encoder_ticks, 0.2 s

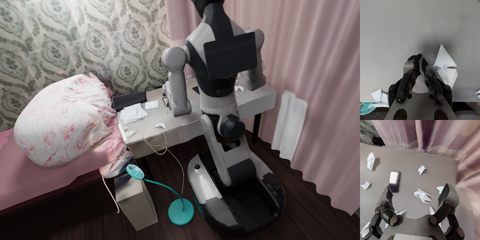R joints -89 -79 93 -127 -78 -2 65, 454 -249 234, 80 10 -59, 14 -99 2, 121. L joints 97 -87 -86 -106 86 3 -73, 314 236 12, 27 -1 -96, -3 -100 0, 0. Camera -968 505 915, 76 -18 -62, -34 -93 -14
1031,1152,3106,605,1165,2020,2782,121,3154,1062,1074,839,3026,2076,1212,0

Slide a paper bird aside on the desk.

1031,1152,3106,605,1165,2020,2782,121,3153,1065,1087,837,3028,2087,1210,0
